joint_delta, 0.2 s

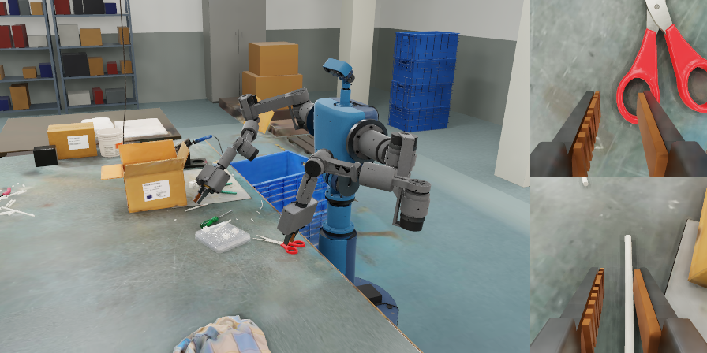R joints -18 67 -86 -146 -51 -120, 570 -144 38, 68 27 -68, 37 -93 0, 16. L joints -5 22 -115 -99 76 14, 366 331 52, 14 -28 -95, -88 -48 1, 21. Camera 942 1678 811, -32 -88 -34, -94 34 0

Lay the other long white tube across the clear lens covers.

R500498501500499500498 L500500500500500500499
